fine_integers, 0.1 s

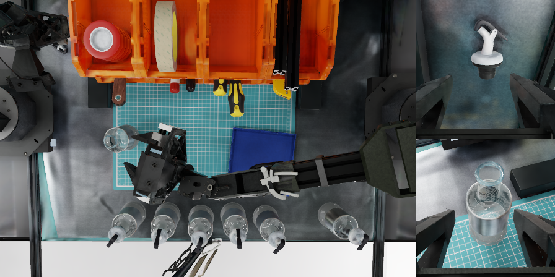R -75 153 160, 25 81 -53, 96 -29 0, 51. L 175 355 72, 11 0 -99, -10 100 -1, 48. Camera -1 4 866, -7 0 -100, 1 -100 0
-7511,15338,16007,-18749,-13830,-10446,5113,17517,35452,7196,-1484,30315,-103,4827

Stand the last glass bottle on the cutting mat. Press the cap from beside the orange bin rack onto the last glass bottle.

-7525,15340,16027,-18743,-13813,-10435,5228,18489,35640,6818,-972,30399,139,4674
